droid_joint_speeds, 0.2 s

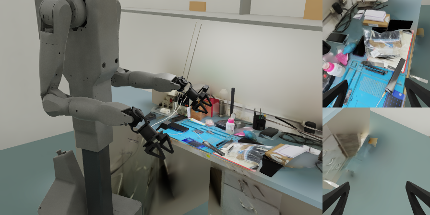R joints 6 -9 -1 96 -1 -39 0, 593 -297 226, 78 -8 -62, 0 -99 13, 89. L joints -6 8 0 -98 0 40 -1, 592 289 234, 78 9 -61, -1 -99 -16, 89. Torso joints -65. Base. Camera 1080 -1417 879, -39 85 -34, 91 42 0

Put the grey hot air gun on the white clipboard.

[0.00, 0.00, 0.00, 0.00, 0.00, 0.00, 0.00, 0.01, 0.00, 0.00, 0.00, 0.00, 0.00, 0.00, 0.00, 0.01, 0.000, 0.051, -0.004, 0.00]
